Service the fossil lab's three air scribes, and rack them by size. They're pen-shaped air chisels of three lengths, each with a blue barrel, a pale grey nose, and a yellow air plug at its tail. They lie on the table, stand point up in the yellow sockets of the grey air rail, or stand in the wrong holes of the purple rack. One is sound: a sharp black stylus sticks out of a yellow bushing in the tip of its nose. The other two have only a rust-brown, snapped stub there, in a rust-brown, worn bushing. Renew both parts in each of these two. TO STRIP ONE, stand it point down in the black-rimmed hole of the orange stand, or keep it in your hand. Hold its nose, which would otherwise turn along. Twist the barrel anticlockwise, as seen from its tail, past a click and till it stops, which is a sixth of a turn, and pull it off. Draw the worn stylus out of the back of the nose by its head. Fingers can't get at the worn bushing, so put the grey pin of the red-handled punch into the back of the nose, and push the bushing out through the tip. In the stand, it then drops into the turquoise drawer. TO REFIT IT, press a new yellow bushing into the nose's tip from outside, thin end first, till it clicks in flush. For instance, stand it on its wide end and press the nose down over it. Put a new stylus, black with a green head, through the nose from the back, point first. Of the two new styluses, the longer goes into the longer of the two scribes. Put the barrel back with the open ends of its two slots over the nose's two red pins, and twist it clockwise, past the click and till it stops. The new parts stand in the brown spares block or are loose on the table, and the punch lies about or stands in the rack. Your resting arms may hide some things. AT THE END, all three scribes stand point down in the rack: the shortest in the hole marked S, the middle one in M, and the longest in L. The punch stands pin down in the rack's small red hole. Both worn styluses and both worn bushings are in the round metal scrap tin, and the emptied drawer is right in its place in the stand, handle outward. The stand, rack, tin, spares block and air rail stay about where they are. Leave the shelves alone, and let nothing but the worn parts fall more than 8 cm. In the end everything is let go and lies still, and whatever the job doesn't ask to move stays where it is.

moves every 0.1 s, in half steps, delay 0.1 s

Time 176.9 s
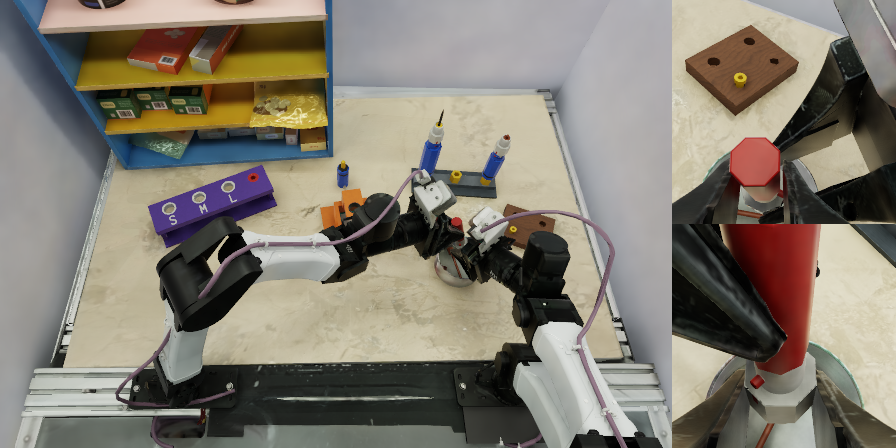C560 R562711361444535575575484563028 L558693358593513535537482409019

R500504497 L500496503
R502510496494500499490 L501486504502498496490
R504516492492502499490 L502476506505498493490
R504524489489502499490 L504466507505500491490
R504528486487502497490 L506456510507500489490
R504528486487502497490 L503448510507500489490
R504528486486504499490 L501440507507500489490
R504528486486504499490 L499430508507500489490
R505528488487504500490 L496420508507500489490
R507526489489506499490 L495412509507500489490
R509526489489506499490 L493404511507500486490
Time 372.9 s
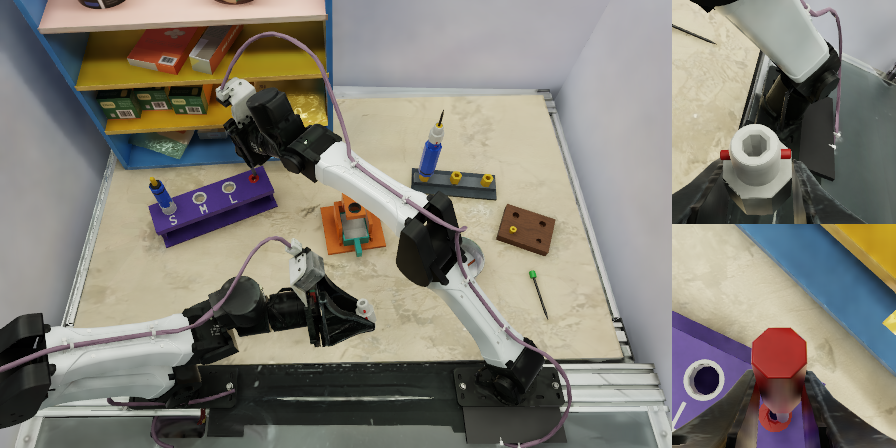C560 R452696410433547557566502575019 L514681313599498516514455412028

R495504491
R495504491
R496504493
R499504496
R502504499
R504504502
R504504502
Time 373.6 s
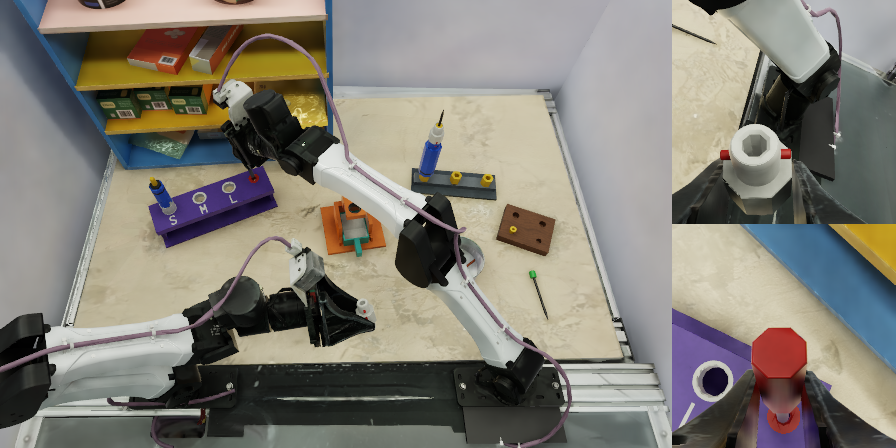C560 R451696408433547557565501576019 L514681313599498516514455412028

R504504502
R503502500
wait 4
R507504505
R509506508
R509504508
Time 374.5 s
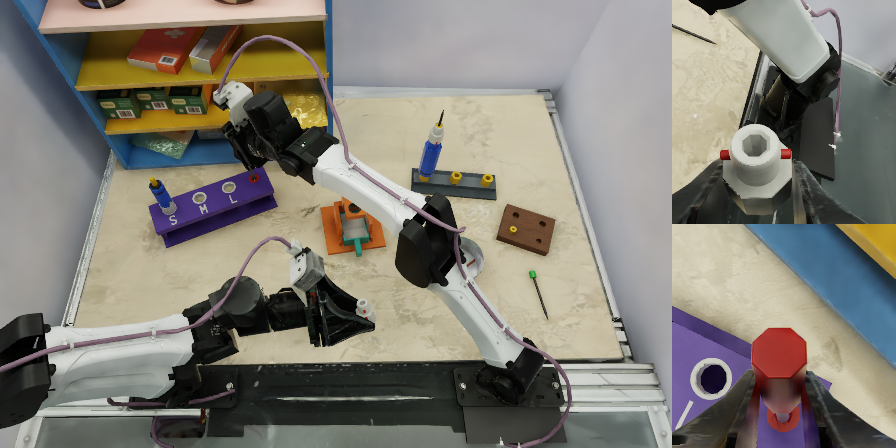C560 R451697408433548557565501576019 L514681313599498516514455412028

R505496506
R503496503
R503498503
R501498504
R503502503
R503506503
R503504503
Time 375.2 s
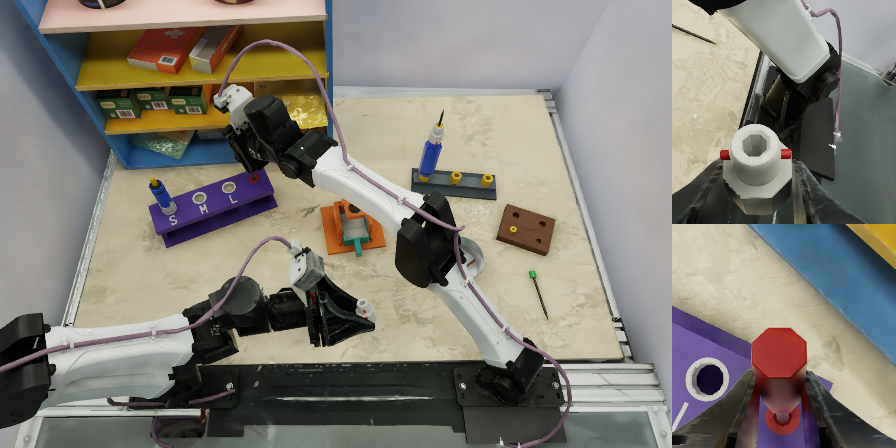C560 R451699409433548557566501576019 L514681313599498516514455412028

R503502503
R503502503
R503504503
R503504503
R503504503
R503504503
